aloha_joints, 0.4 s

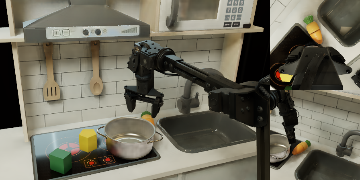R joints 12 14 -17 -9 86 58, 369 51 82, 14 -11 -98, -72 -69 -2, 51. Camera -207 318 396, 85 -36 -39, -38 -93 3
[0.204, 0.246, -0.293, -0.161, 1.500, 1.010, 1.00]

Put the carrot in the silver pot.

[0.125, 0.294, -0.347, -0.131, 1.452, 0.717, 1.00]
